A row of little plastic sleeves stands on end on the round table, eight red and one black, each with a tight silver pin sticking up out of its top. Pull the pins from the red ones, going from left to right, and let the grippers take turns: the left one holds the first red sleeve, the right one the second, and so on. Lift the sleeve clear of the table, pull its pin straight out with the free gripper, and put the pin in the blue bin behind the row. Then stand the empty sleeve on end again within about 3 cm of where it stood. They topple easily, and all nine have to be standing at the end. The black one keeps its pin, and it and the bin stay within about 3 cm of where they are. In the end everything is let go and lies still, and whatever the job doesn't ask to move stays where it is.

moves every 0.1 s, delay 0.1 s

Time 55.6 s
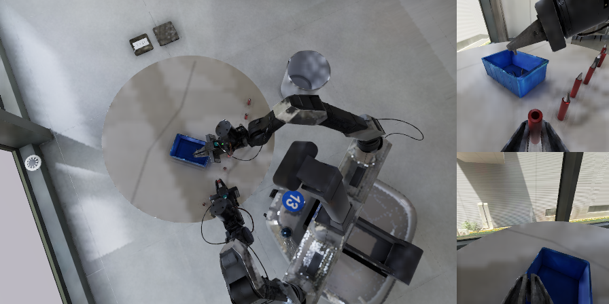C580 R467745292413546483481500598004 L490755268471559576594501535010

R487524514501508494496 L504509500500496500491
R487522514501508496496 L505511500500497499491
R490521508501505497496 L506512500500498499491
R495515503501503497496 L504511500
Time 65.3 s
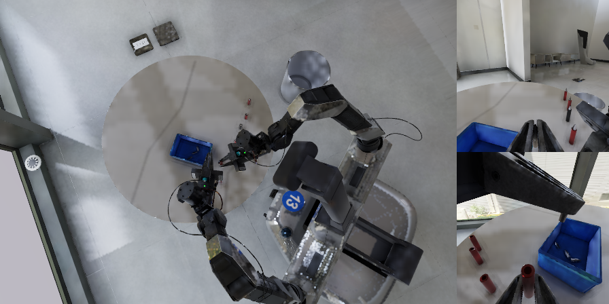C580 R491748283422559478473499596011 L483730290510534594599500489005

R504509496499505500490 L477515518486494500496
R504509495500504499490 L480512516489496500496
R505511493500503500490 L484520514489496500496
R505511494499505500490 L483530512485495500496
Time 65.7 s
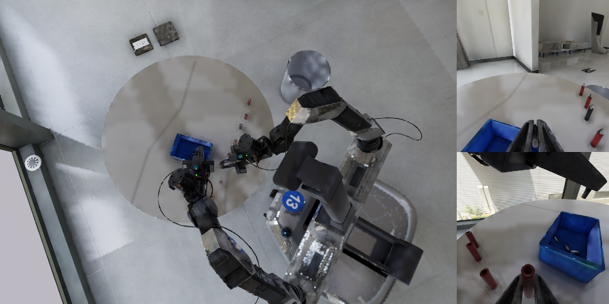C580 R492751282421559482478499597011 L475731296503545589600500496005

R505511495499504499490 L489526511489497499496
R504509495500503500490 L494531509489496499496
R503509496500504500490 L495539507486494498496
R504509495 L498533507489496498496
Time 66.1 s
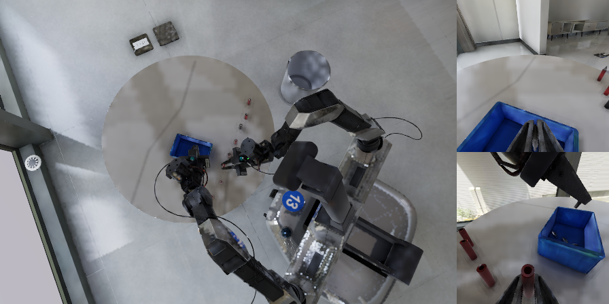C580 R493755281420558489486499599011 L469742299496562578600501505005

R504509494500502499490 L500536507489497498496
R503509496499504500490 L500539506487496498496
R502510495499503500490 L501535508490497498496
R502512496 L503532508493498498496
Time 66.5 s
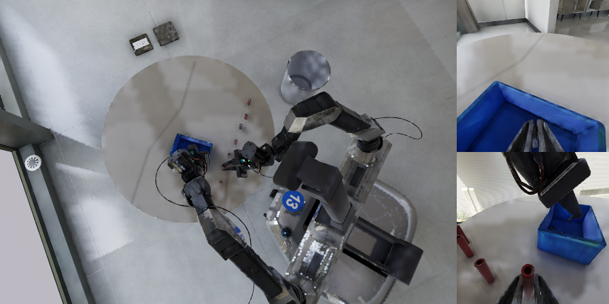C580 R494758281419559493491500600011 L467753301492573567599501511005

R502510497 L503521505496499498496
R501508498 L503511502
R501507499 L502504501499501500514
R500506499 L500500500500500500512
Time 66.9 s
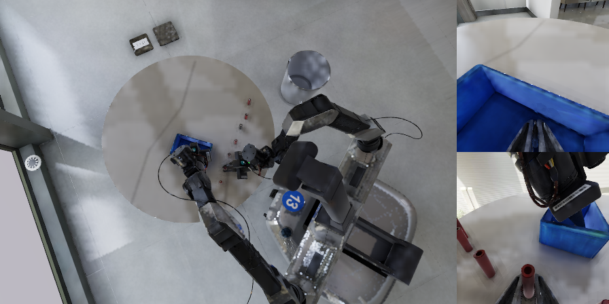C580 R494761280419559493491500600011 L468761303492577563599499513005

R500506499 L500500501500500500509
R500505499
R500504500 L502488496
R500502500 L504478491
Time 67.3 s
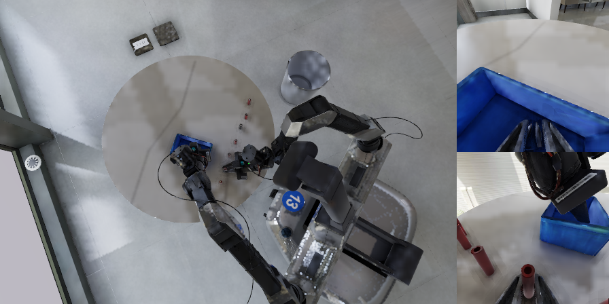C580 R494763280419559493491500600011 L468760303492577563599500513016

R501502500500501500517 L510468487
R500501500500501500517 L513462485502498501500
R500501499500500500513 L512467488503498501500
R508495500 L515472489504495502510
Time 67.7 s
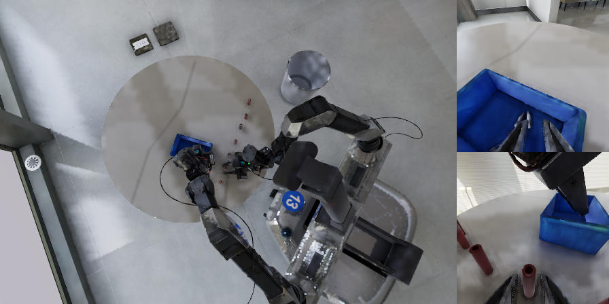C580 R494763280419559494492500600026 L472752298492578562599499513016

R515490501 L520477488505490502510
R519478505499496503500 L528483488506490501506
R519467509498493505500 L529485490506490501500
R512472511499495504500 L520488493504494501500
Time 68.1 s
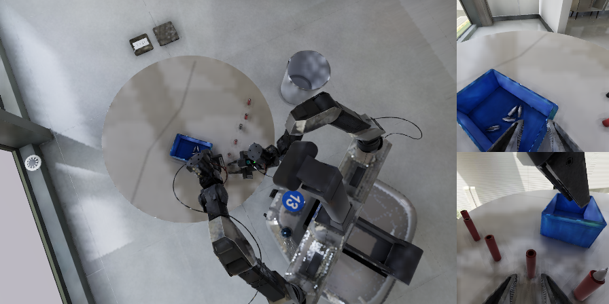C580 R500760280420559490487500599027 L480747294481574565596500528025

R506471517499494506494 L518492495504495501500
R505471523499490507494 L516497495504492502500
R505472527499492506500 L520500495503493501500
R502469531498493506500 L520501496503494501500
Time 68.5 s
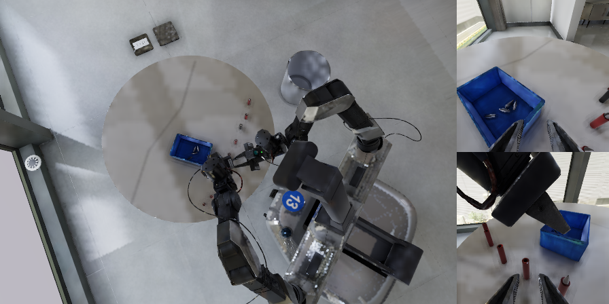C580 R504750285418552478474500597022 L486745292472570565592501538025

R502470531498490506500 L518501497504493501500
R500472532499492506500 L518502497503493501500
R498471533499494506500 L520504497503493501500
R498471530499494506500 L521505497504493501500
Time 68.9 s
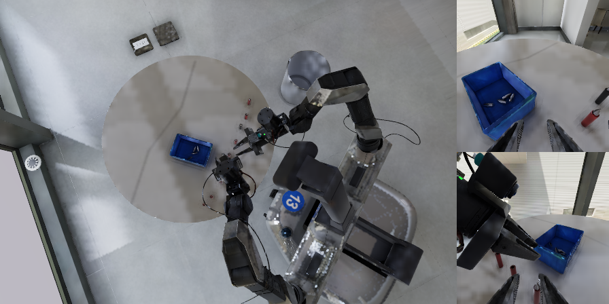C580 R506741294419546463460501591021 L492746290463567565587501549025

R497479523500498504500 L516505498502496500500
R498489513 L517508498501495501500
R499496504 L518509498502492502500
R500499501 L523512498502494501500
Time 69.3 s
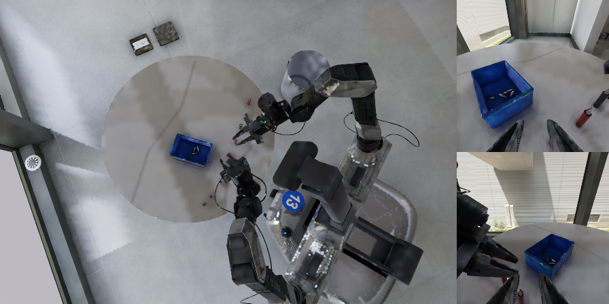C580 R505734301418542460456500590021 L496746289454562563581500558025

L518511499
L513510499500498501500
L509509499501496501500
L510509500
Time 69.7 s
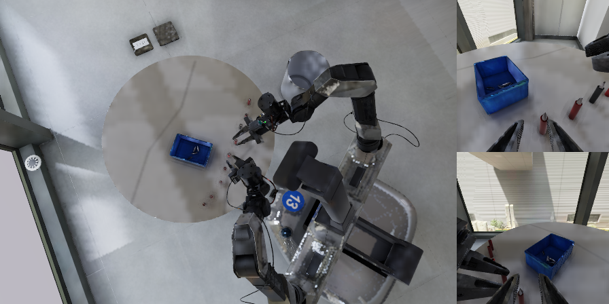C580 R505734301418542460456500590021 L502749288449560562577500564025

L510510500500499500500
L508508499500498501500
L508508499500498501500
L508508499500498500500
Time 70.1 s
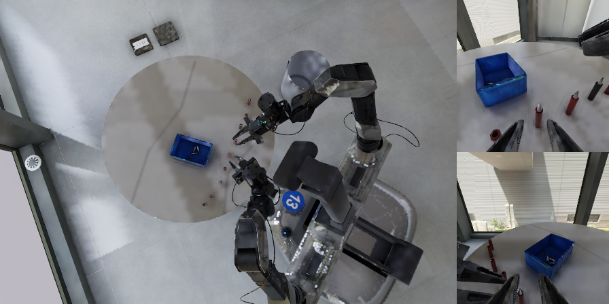C580 R505734301418542460456500590021 L504752288446559561575500566025

L506506500
L504504500
L501502500
hold
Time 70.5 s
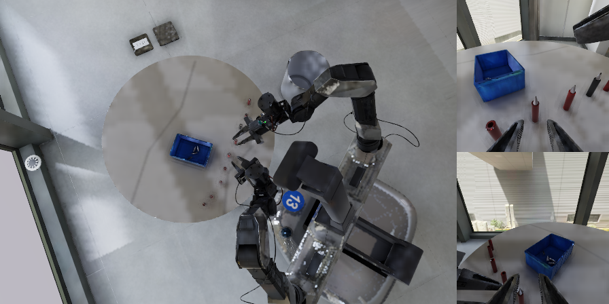C580 R505734301418542460456500590021 L506753288446559560574500567025

hold
L495509505
L490517511
L484525516
L479529519
L484523514
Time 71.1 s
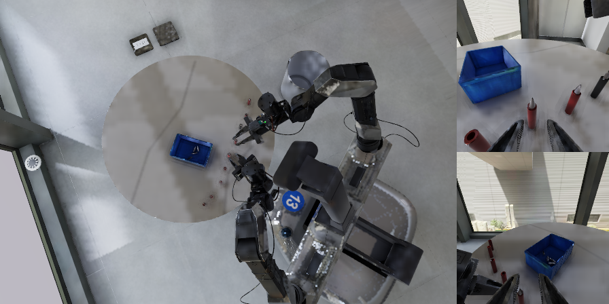C580 R505734301418542460456500590021 L503758293446559561574499567025

L492515505
L498507501
L498501500499500500475
L498499500500500500475
